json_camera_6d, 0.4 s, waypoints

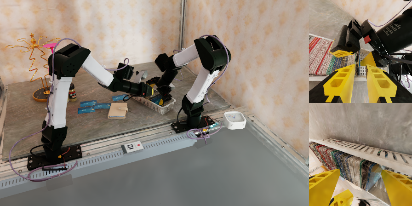R 3 -35 1274, -44 63 64, 62 72 -29, 90. L -23 -53 1226, 76 16 63, 63 0 -77, 23. Camera 694, 0 -85 -53
{"right": {"position": [0.003, -0.035, 1.274], "rotation": [0.646, -0.272, 0.713, 0.625, 0.725, -0.290], "gripper": 0.090}, "left": {"position": [-0.023, -0.053, 1.226], "rotation": [0.122, -0.988, 0.098, 0.633, 0.002, -0.774], "gripper": 0.023}}

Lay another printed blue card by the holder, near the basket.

{"right": {"position": [0.002, -0.035, 1.274], "rotation": [0.647, -0.271, 0.713, 0.625, 0.724, -0.292], "gripper": 0.090}, "left": {"position": [-0.027, -0.041, 1.226], "rotation": [0.135, -0.984, 0.115, 0.639, -0.002, -0.769], "gripper": 0.018}}
